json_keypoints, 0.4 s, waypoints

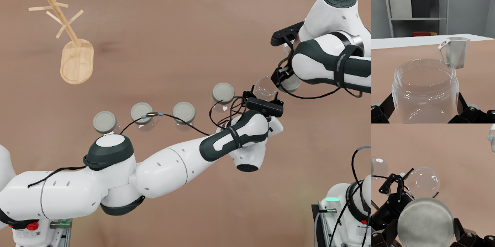R 380 -315 200, -2 0 -100, 43 -90 -1, 83. L 422 -280 54, 92 -32 -23, -33 -94 0, 89. Camera -91 17 1042, 36 1 -93, -1 -100 -1
{"right": {"points": [381.8, -314.7, 320.0, 357.5, -267.8, 200.5, 401.5, -361.3, 199.5]}, "left": {"points": [312.2, -240.7, 81.4, 404.2, -330.9, 53.9, 440.4, -228.5, 54.0]}}

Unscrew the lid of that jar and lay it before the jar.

{"right": {"points": [347.0, -303.2, 292.5, 345.4, -271.8, 172.5, 343.8, -334.6, 172.5]}, "left": {"points": [238.8, -210.0, 98.4, 330.8, -299.9, 69.9, 366.9, -197.5, 70.1]}}
